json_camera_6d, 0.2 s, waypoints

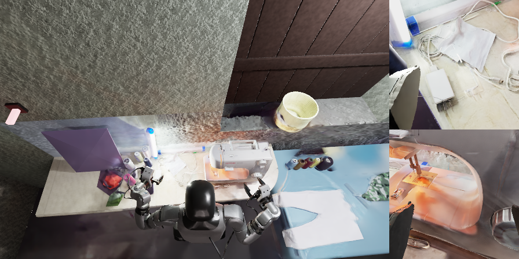R 309 285 1009, -38 -64 67, 92 -31 23, 80. L -218 249 1061, 36 -32 88, 91 32 -26, 80. Camera 1217, 1 -50 -86
{"right": {"position": [0.309, 0.285, 1.009], "rotation": [-0.057, -0.707, -0.705, 0.923, -0.306, 0.232], "gripper": 0.080}, "left": {"position": [-0.218, 0.249, 1.061], "rotation": [0.198, -0.890, -0.410, 0.912, 0.321, -0.256], "gripper": 0.080}}

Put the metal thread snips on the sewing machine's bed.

{"right": {"position": [0.309, 0.285, 1.009], "rotation": [-0.057, -0.707, -0.705, 0.923, -0.306, 0.232], "gripper": 0.080}, "left": {"position": [-0.154, 0.262, 1.083], "rotation": [0.293, -0.859, -0.419, 0.860, 0.429, -0.277], "gripper": 0.072}}
